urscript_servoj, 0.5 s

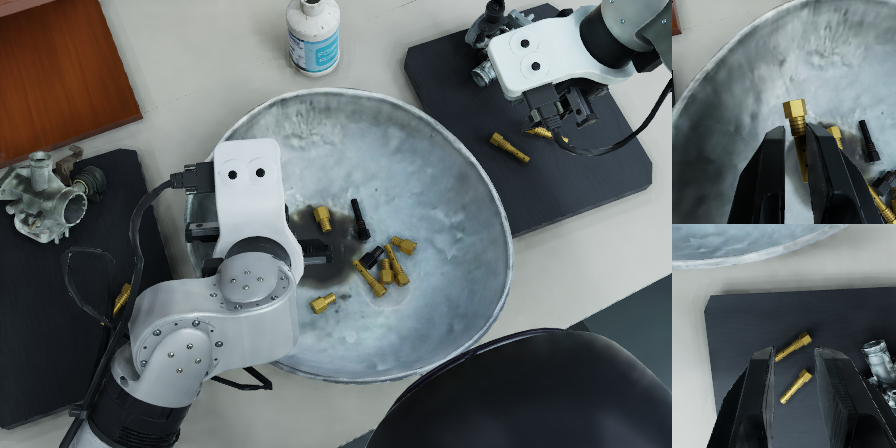R joints -88 -76 80 26 33 5 77, 327 -223 122, 11 37 -92, 99 -6 10, 21. L joints -55 26 -28 -15 -101 59 74, 340 20 107, 71 -25 -66, -32 -95 1, 9. Camera 83 60 690, 34 -14 -93, -38 -93 0
servoj([-1.5405, -1.3274, 1.3960, 0.4560, 0.5799, 0.0871, 1.3386]) # right
rq_move(188) # right
servoj([-0.9672, 0.4602, -0.4820, -0.2627, -1.7659, 1.0248, 1.2874]) # left
rq_move(225) # left

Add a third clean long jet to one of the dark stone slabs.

servoj([-1.5655, -1.3005, 1.3853, 0.4732, 0.5726, 0.0400, 1.3785]) # right
servoj([-0.9670, 0.4619, -0.4787, -0.2605, -1.7636, 1.0308, 1.2907]) # left
rq_move(255) # left
